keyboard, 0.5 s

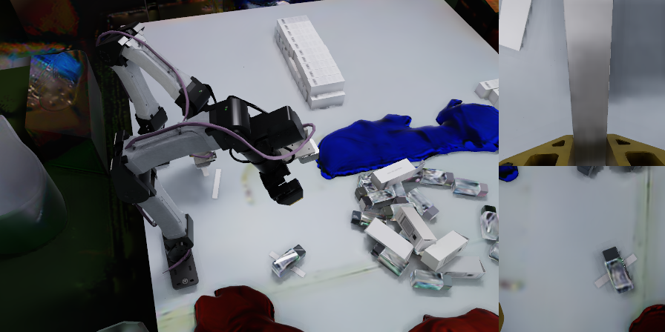R 83 767 545, 46 88 14, 32 -1 -95, 94. L -158 1023 823, -5 100 3, -94 -4 -34, 15. Camera 1086, 0 80 60, 100 0 0

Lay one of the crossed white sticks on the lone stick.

L> d10 f8 s19 e14 x4
